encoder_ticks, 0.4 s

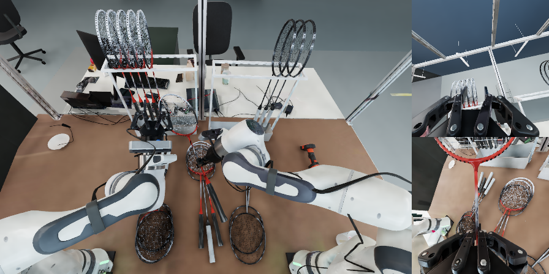R joints 37 1 13 -115 27 139 4, 380 18 368, 3 51 -86, 51 -75 -43, 8. L joints -23 -23 -31 -137 126 108 -125, 461 182 669, 86 3 51, 13 -98 -17, 47. Camera 6 8 1116, 58 -2 -81, 1 -100 3
2468,2062,2195,738,2355,3630,2088,8,1792,1787,1696,491,3483,3276,623,47

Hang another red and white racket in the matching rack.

2420,2031,2135,853,2625,3480,1655,0,1739,1681,1691,444,3482,3349,660,46
